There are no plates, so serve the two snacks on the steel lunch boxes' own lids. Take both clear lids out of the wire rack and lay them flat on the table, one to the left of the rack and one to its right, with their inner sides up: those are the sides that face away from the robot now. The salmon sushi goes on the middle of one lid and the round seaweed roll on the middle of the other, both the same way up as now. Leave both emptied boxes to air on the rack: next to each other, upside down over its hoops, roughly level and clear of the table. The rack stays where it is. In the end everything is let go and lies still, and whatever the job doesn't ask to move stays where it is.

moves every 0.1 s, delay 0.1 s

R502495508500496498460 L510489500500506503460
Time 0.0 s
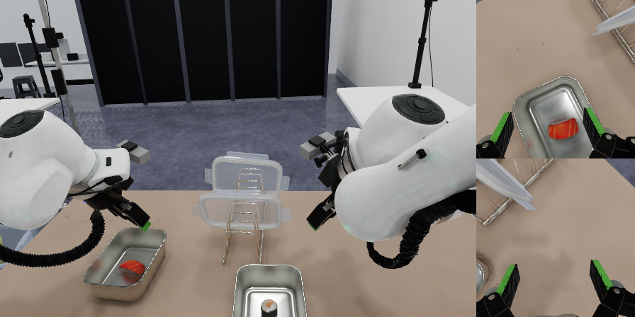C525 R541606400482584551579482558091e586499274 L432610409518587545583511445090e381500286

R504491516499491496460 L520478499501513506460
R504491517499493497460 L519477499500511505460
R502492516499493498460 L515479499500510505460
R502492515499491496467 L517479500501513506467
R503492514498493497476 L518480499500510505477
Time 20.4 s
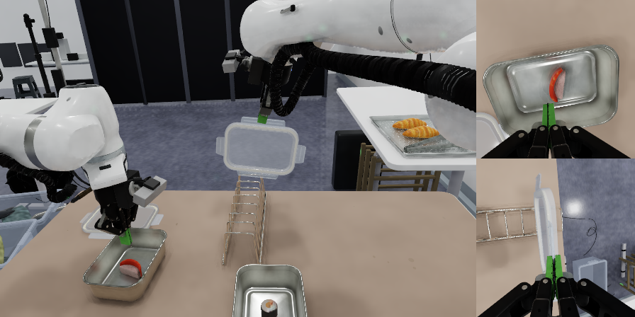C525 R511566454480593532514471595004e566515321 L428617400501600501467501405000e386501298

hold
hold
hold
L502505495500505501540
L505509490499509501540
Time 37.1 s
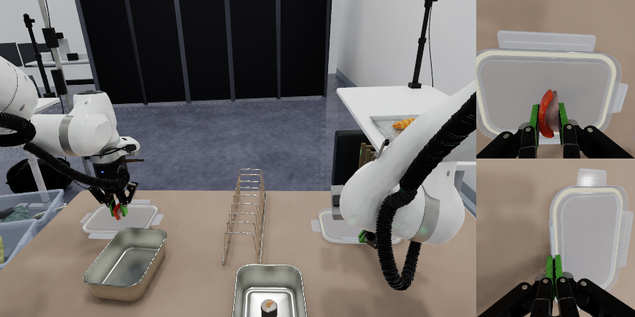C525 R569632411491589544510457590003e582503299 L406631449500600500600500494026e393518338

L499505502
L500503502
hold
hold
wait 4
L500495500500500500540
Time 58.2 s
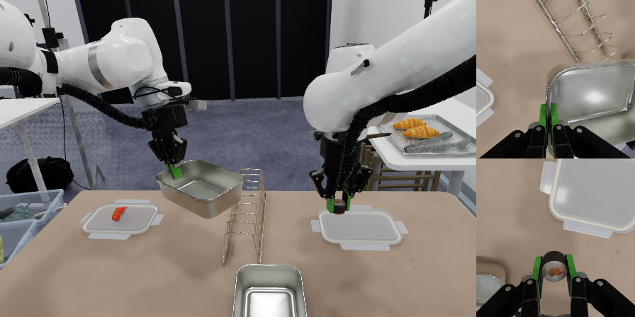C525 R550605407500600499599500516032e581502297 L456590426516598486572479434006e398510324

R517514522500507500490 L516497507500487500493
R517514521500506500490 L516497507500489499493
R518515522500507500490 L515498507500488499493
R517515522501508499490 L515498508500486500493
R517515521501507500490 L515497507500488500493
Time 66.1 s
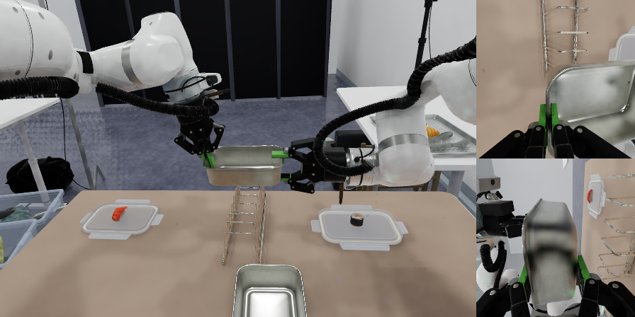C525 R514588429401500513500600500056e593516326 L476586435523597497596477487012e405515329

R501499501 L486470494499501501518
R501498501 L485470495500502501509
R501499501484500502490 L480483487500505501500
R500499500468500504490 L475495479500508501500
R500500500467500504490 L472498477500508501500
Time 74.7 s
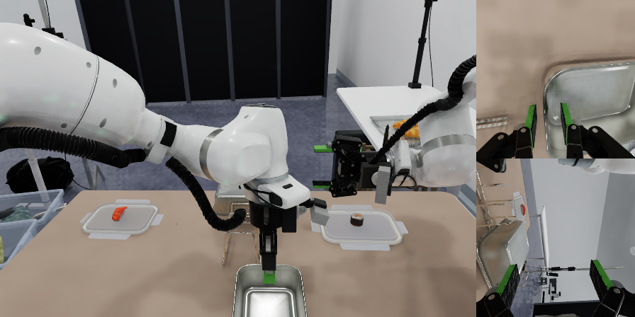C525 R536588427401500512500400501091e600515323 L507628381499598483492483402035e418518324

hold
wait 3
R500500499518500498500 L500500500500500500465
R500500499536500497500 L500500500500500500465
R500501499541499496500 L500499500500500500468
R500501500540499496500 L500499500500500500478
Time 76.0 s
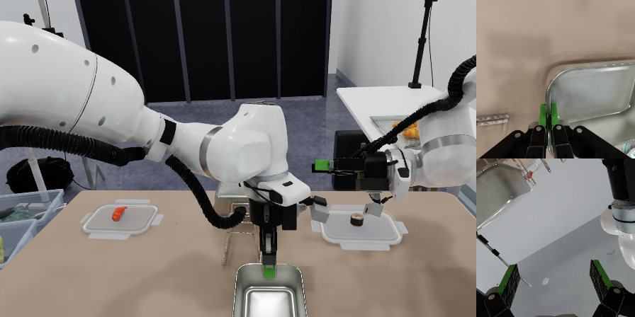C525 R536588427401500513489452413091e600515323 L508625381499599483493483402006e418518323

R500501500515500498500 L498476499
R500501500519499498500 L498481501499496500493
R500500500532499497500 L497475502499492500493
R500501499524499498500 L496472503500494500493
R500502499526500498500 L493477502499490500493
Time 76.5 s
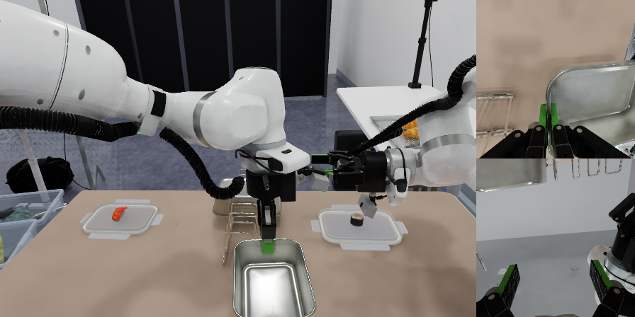C525 R536587427401500512488493401091e600515323 L507612382500598483499483402006e415515321

R500501500537500496500 L492483505499484499493
R500501500540500496500 L490477508500481499493
R500501500540500496500 L489474506500481499493
R501500500540500496500 L490477504499482499493
R501501500540500496500 L490480507499481499493
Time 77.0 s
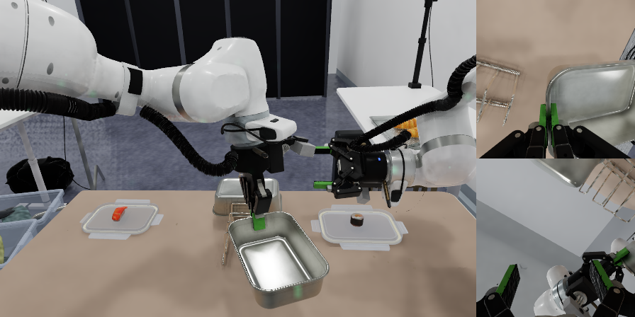C525 R536588427401500512490562422091e600515324 L503599385506598483530482406006e409510317

R500501500540500496500 L487481509499481500493
R499501500540500496500 L487483508499482500493
R500500501540500496500 L484489511499481499493
R500500501541500496500 L482493513500481499493
R497501491523500498500 L480496514500481499493
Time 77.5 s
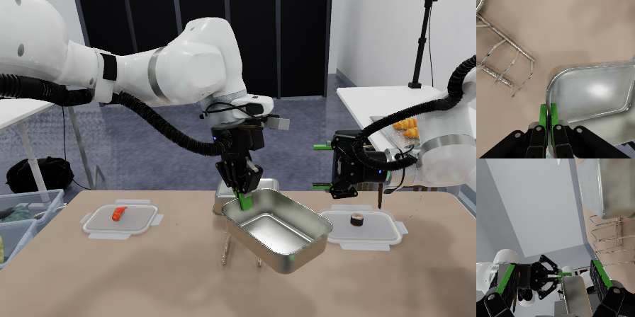C525 R536588427401500512499599488091e600515323 L496591391513598485561480423006e405508314

R494501481504500500500 L481497513500481499493
R492500474 L481497514500482499493
R494498476 L480496514500482499493
R494499476 L481496514499481499493
R493500477 L481496514499481499493
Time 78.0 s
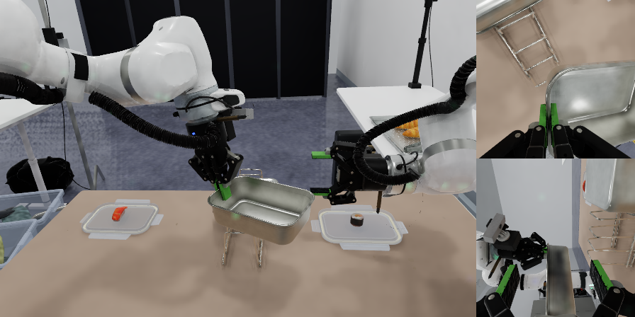C525 R533588418401500512500600499091e598511318 L486589399518598489582479447006e400506312

R494499478 L482497513500483499493
R494499482 L486496511500486499493
R496499486 L489497508500489500493
R498499493 L494498504500494500493
R499499494 L495498504501495500493
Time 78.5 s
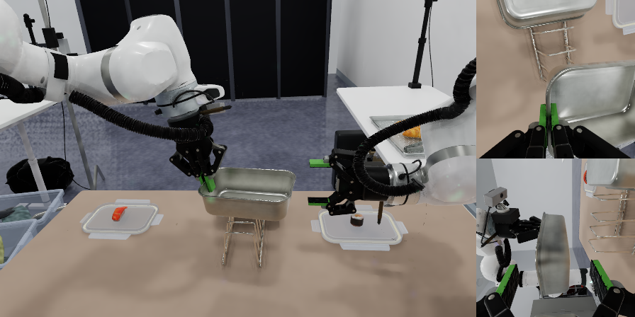C525 R530588408401500512500600499091e595507311 L478588406521598494594478474006e397504310

R498499493 L494498504500494499493
R498499492 L492498505500494500493
R498499493 L493498504500495500493
R498499494 L495498503501495500493
R498499493 L494498504501494500493
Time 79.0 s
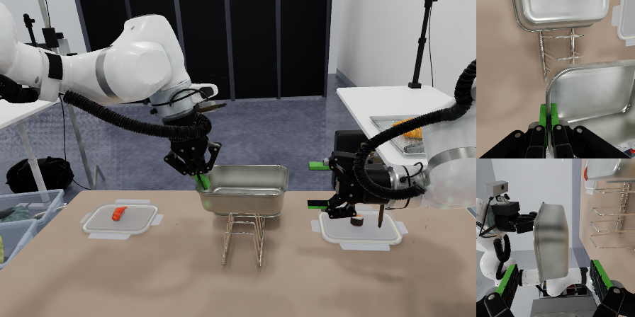C525 R529588405401500512500600499091e594506309 L475588408522598495596478482006e396504310

R498499494 L494498504500495500493
R499499497 L497498502
hold
hold
hold
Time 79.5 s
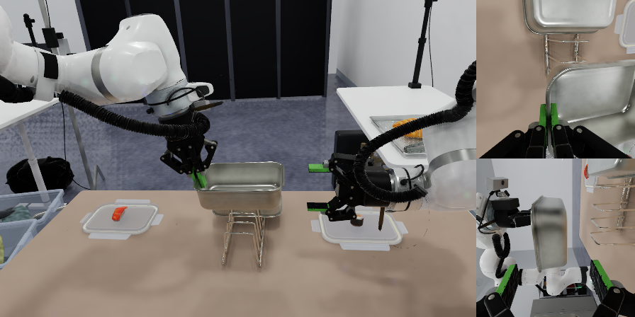C525 R528588403401500512500600500091e593506308 L473587410522598497597478488006e395504309

hold
R486499502
R475499503
R471501504
R486501503
R493500503
R490500502
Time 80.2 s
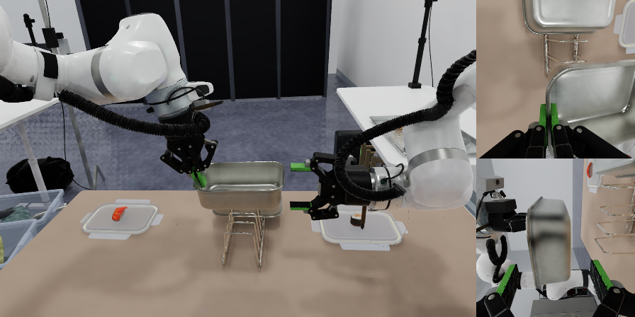C525 R519588404401500512500600500091e591506308 L473587410522598497597478488006e395504309

R486500502
R488501502
R493501502
R493501502
R492501502
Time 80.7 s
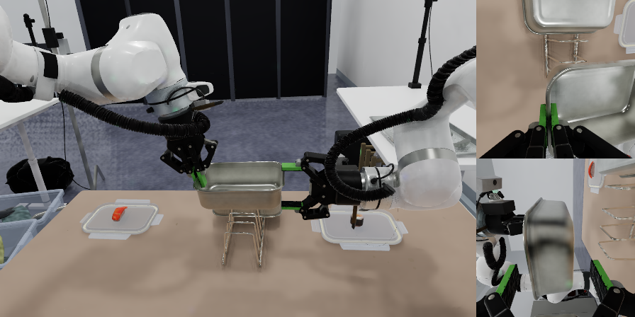C525 R514587404401500512500600500091e590506309 L473587410522598497597478488006e395504309

R492500502
R494500501
R497501501
hold
hold
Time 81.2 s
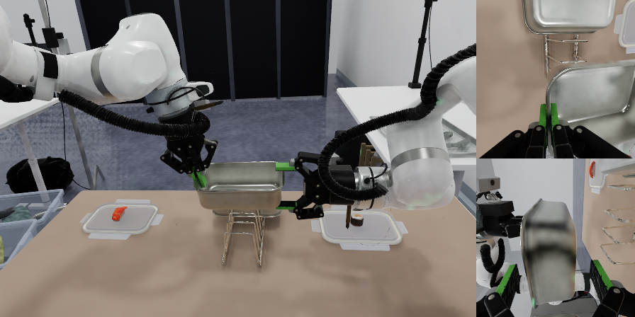C525 R511587405401500512500600500091e589506310 L473587409522598497597478488006e395504309

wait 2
R500500501500500500460
R499500500500500500460
R499500500500500500460
R499500500500500500460
R500500500500500500460
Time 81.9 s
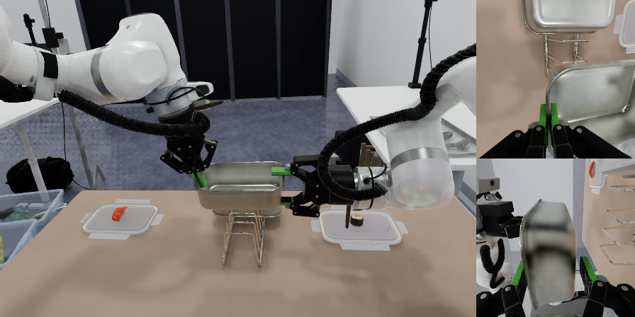C525 R511587405401500512500600500069e589506310 L473587409522598497597478489006e395504309

R500500500500500500460
R500500500500500500460
R500500500500500500460
R500500500500500500460 L499494500500500500528
L498488500500500500528
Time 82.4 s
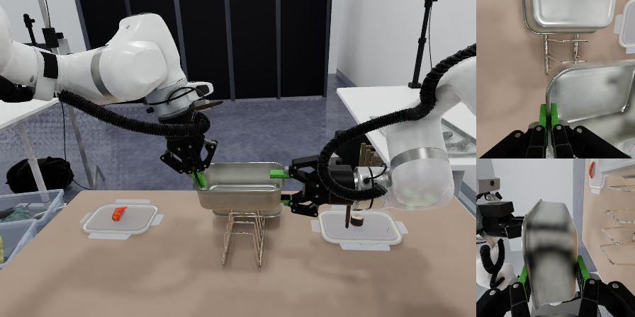C525 R511587405401500512500600500056e589506310 L473587409522598497597478489007e395504309

L492476501500500500527
L486471500500500500518
L485473501500500500509
R500499500484500501490 L477485500
R501499500468500503490 L469495501
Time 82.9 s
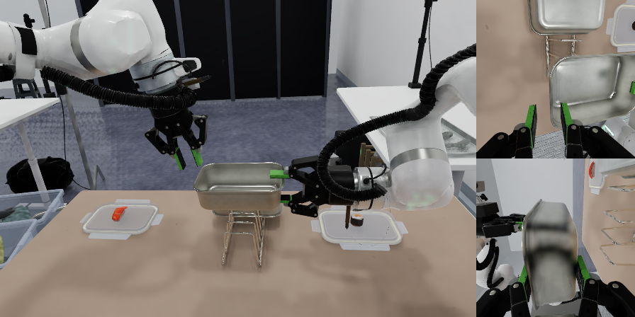C525 R511588405401500512499600494056e589506310 L468574410523597498597477489035e392502306

R501499500467500503490 L466498502
R500499499468499503490 L468497499
R500499499467499503490 L468500499
R500499500467500503490 L464501500
R501499501481500502490 L478500500
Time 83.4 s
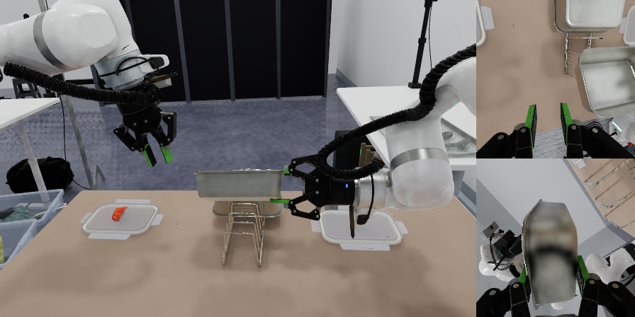C525 R511588405401500512492577437056e589506310 L450573411523597498597477489035e387501301

R500499500481500502490 L480500499
R500500500470500503490 L474501500
R500500500466500503490 L461500501
R500499500481500502490 L477499499
R500499500474500503490 L496502499
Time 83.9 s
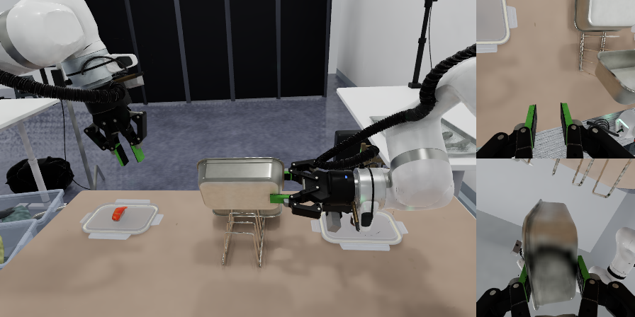C525 R511588405401500512489540409056e589506310 L436572411523597498597477489035e383500298

R500499500456500504490 L503503500
R500499500449500505490 L499502502
R500499500449500505490 L499501501
R500499500449500505490
R501498500448500505490
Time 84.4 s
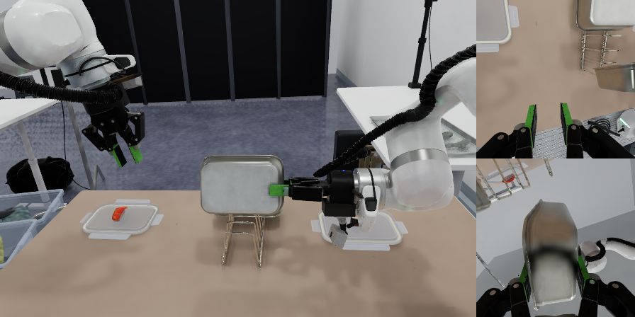C525 R511588405401500512489467406056e589506310 L436572411523597498597477489035e383500297

R500498500449500505490
R500498500449500505490
R500498500449500505490
R501498500448500505490
R500513501470501498490
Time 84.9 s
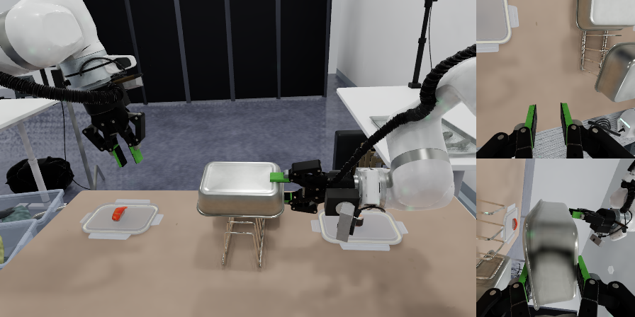C525 R511588405401500512498401484056e589506310 L436572411523597498597477489035e383500297

R499529502492501490490
R498524501499500492490
R498520501499500497490
R501524502499500498490
R501522501
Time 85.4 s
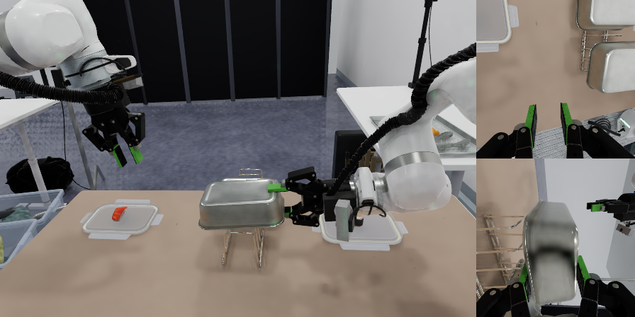C525 R511598406401511513489401502056e589507312 L436572411523597497597477489035e383500297

R499516501
R501514501
R500520499
R500513501
R500508502
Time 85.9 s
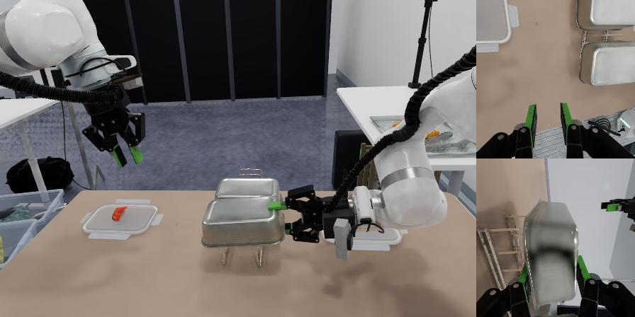C525 R511608405401512512489401502056e590511319 L436572411523597497597477489035e383500297

R500507501
R500511499
R500509500
R500507501
R499507501
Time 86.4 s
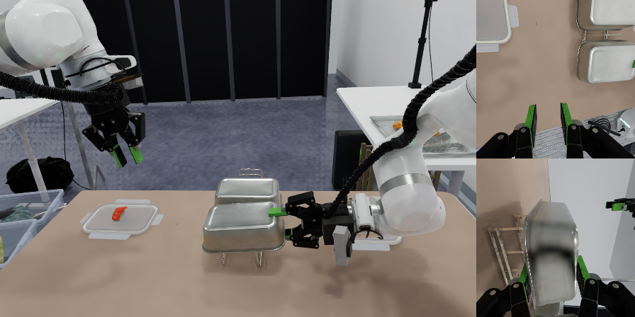C525 R511612406401512513489401502056e591513321 L436572411523597497597477489035e383500297

R500508500
R500506500
R500503500
R500500501
hold
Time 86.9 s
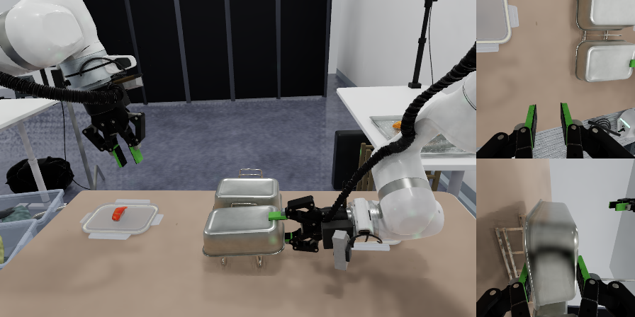C525 R511615406401512513489401502056e592514323 L436572411523597497597477489035e383500297

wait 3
R500501500500500500534
R500501500500500500534
R500501500500500500534
R500501500500500500527
R502502500500500500518
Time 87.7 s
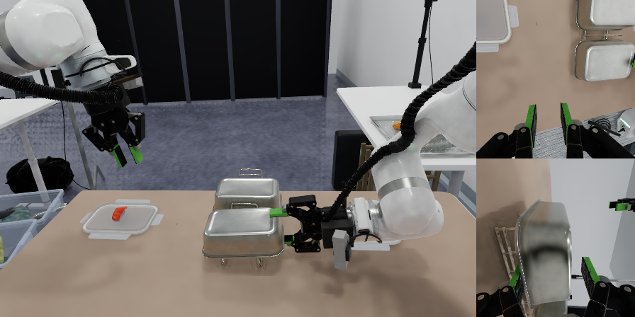C525 R511615406401512512488401502077e592514323 L436572411523597497597477489035e383500297

R504501499500500500509
R513500498
R521498497
R529489496
R530481495
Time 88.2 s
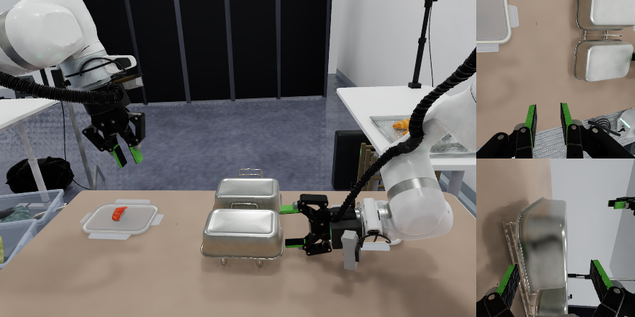C525 R517615406401511513489401502091e593513322 L436572411523597497597477489035e383500297

R524468495
R519460495
R514453496
R514451496
R513450496
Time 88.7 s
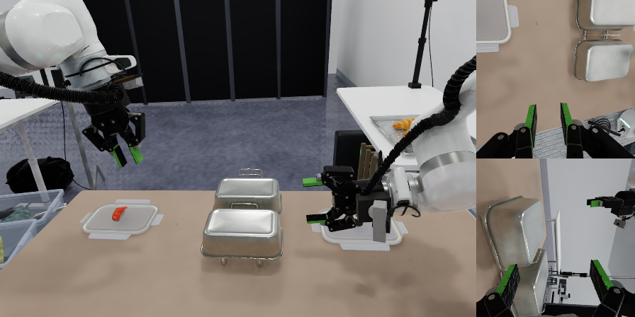C525 R528595404401511512489401502091e592506308 L436572411523597497597477489035e383500297

R513451496
R508473497
R503494498
R499507499
R499503500
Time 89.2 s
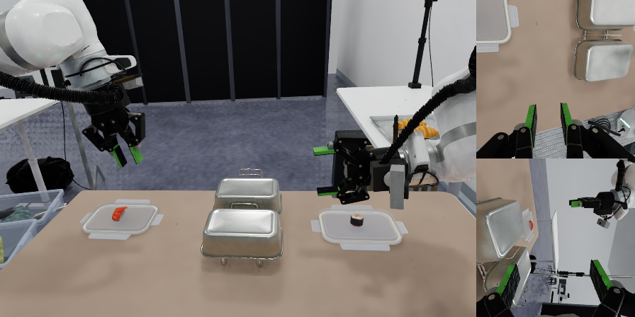C525 R532580403401512512489401502091e589502297 L436572411523597497597477489035e383500297

R500498501
hold
hold
hold
hold
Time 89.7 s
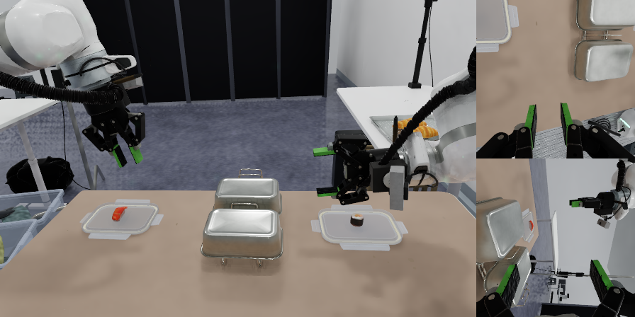C525 R532580403401512512489401502091e589502298 L436572411523597497597477489035e383500297

hold
hold
hold
hold
hold
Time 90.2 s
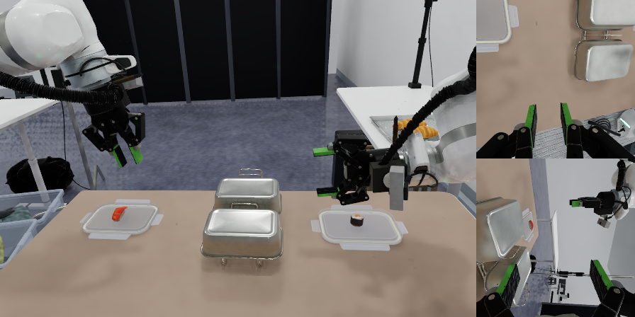C525 R532580403401512512489401502091e589502298 L436572411523597497597477489035e383500297

hold
hold
hold
hold
hold
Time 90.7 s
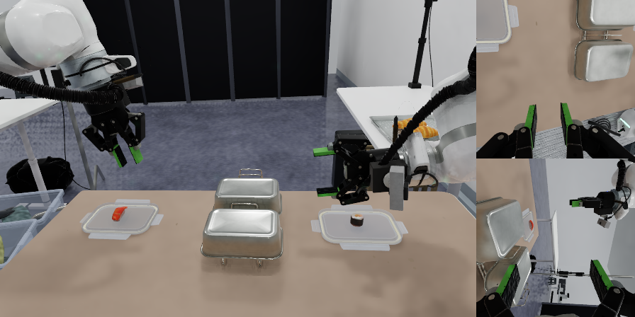C525 R532580403401512512489401502091e589502298 L436572411523597497597477489035e383500297

done
